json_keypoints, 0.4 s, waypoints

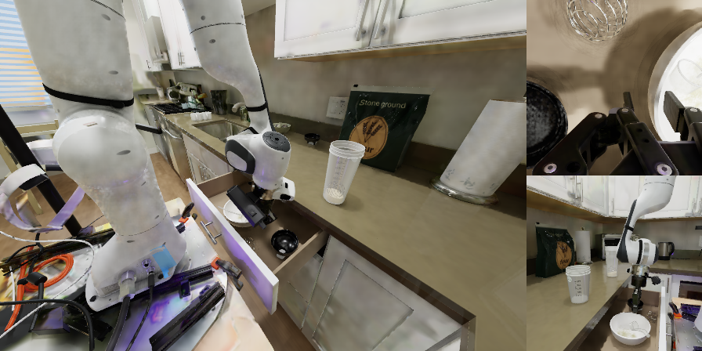R 311 -59 398, 2 27 -96, -3 96 27, 36. Camera 35 -418 855, 55 66 -51, 77 -64 0
{"arm": {"points": [308.4, -90.7, 514.0, 311.6, -85.5, 391.0, 309.9, -31.6, 405.9]}}

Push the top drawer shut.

{"arm": {"points": [314.0, -15.4, 564.1, 316.9, -13.7, 441.8, 311.6, 32.8, 451.7]}}
